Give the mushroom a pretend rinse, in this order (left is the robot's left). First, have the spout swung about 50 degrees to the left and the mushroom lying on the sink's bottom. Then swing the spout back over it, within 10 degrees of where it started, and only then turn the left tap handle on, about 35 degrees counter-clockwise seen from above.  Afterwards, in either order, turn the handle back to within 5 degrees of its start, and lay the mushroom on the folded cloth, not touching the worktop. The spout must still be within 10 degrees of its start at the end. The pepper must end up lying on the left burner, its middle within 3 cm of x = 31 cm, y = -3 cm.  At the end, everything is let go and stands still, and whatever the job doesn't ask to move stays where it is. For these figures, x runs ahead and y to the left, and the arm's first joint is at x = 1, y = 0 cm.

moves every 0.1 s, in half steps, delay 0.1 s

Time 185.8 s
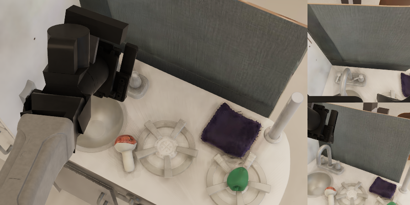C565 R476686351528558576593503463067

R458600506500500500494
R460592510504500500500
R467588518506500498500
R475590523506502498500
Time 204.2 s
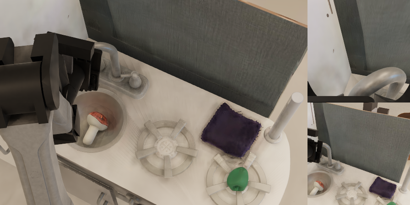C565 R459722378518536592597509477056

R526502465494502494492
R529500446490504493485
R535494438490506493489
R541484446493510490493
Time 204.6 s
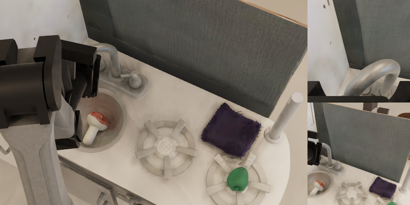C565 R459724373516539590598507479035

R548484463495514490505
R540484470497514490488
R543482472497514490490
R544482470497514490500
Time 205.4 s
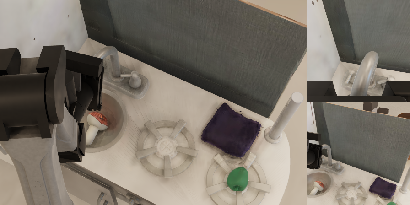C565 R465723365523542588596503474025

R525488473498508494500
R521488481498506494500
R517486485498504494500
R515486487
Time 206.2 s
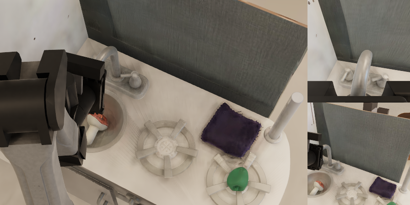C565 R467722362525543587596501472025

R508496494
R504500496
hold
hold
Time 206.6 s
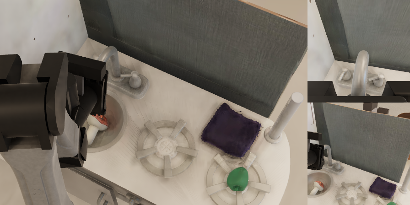C565 R469721361527543586596499471025

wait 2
R498498500502502502507
R498496500502502502507
R496492492506504502517
R489488485508506502512
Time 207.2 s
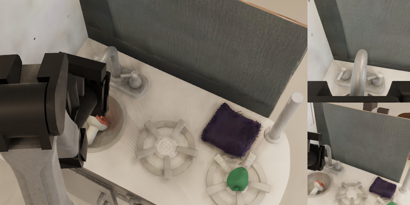C565 R469721361528543586595499470035

R480486465512510501506
R472480455518514503500
R452484469522514503494
R445490485522518503495
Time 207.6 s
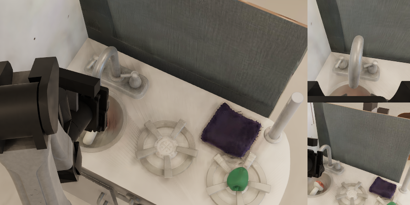C565 R467723352532544584594495467042

R441502525524516501487
R447516549520516499492
R465510556518514501500
R478504573520510501500
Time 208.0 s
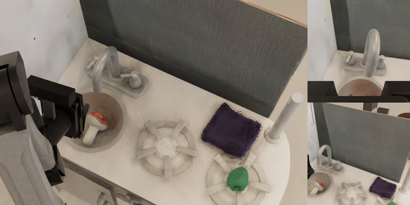C565 R458725353537539585593493463027

R490508577518508499500
R492514567514504497500
R498512566512502497500
R507508560510502497500
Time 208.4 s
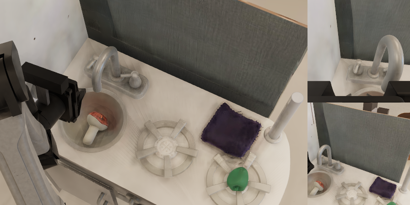C565 R456727363540533585591494460028

R511510559510502497500
R505510548508498498500
R500512540506496500500
R496510536506494502500
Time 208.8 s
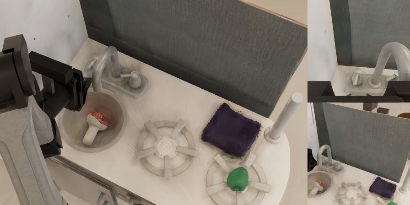C565 R459728369544530585590493456028

R494510536506494504500
R490512535504492504500
R488514533504490504500
R487516527502490504500
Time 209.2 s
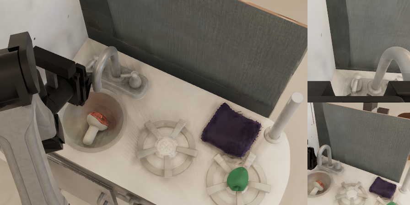C565 R461728373545529585589493455028

R489518525502492502500
R487516523502492502500
R487516523502492504500
R487514521502492504500
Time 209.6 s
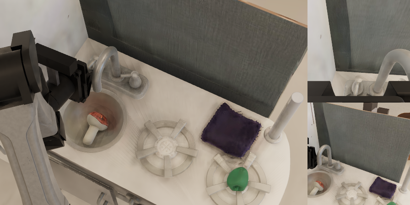C565 R461728375545528585589493455028

R489514519502492504500
R487516517500492504500
R485516513500492504500
R485516513500492502500
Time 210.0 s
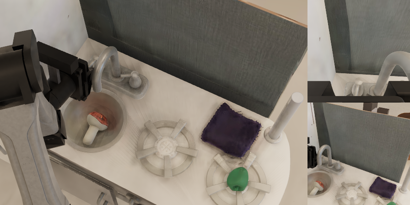C565 R462728376545528585589494455028

R485518513500492502500
R485518513500492502500
R486514509500492502500
R490504507502494502500
R492496506
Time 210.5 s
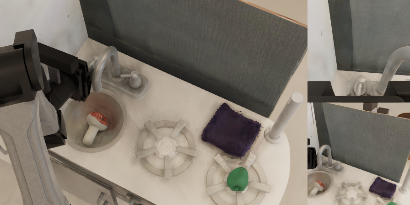C565 R461731376543529585590493457028

R494494506
R496494504
R498496502
hold
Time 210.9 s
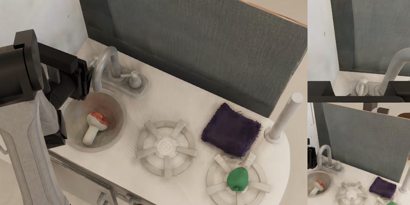C565 R460730377542528586591495458028

hold
hold
hold
R504502498498502500494
R506500498498502498494
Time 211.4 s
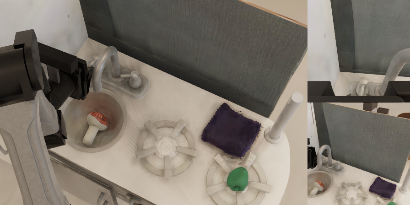C565 R460730377542528587591495458026

R510500495498504498490
R512500493498506496495
R518498491498510494494
R521498489498512492500
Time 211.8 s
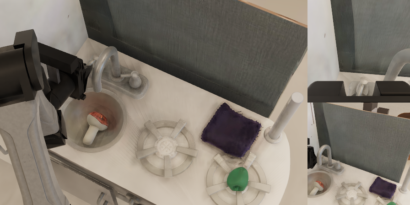C565 R460730377542528586591495458013

R523498487498514492500
R527498487497514490500
R529498484497516490500
R525498487498514492500
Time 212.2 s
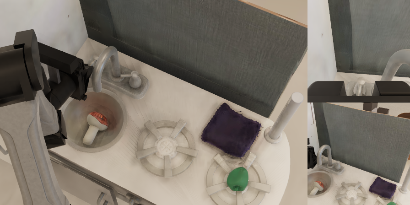C565 R461730377545527585589492456011

R521498489498514492500
R519498489498512494500
R517498489498510494500
R518500491498510496500
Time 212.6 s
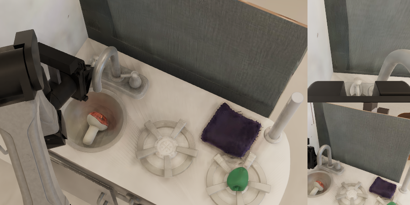C565 R463730376547526584588490453011

R516500491498510496500
R516500491498508496500
R514500491498508496500
R514500491498508496500
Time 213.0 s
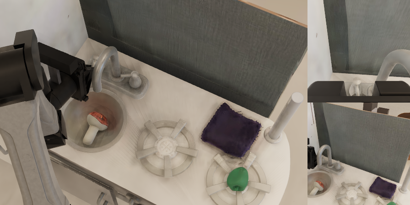C565 R463729376548526584588490453011

R512500493498508496500
R510500493498506498500
R506502496
R504502498
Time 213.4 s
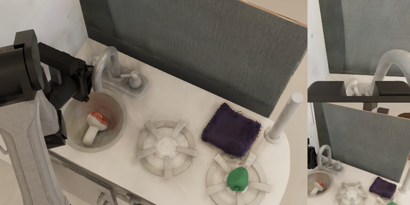C565 R464729375551525582586489450011

hold
hold
hold
hold
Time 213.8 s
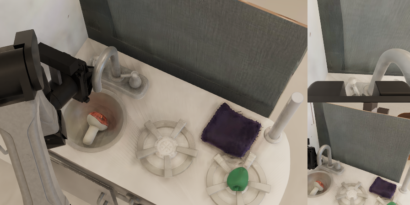C565 R465730375552526582586488450011

hold
R498498502
R498496502
R492498506502496504500
R484500509502492506500
R481500511502488508500
R475500513503486510500
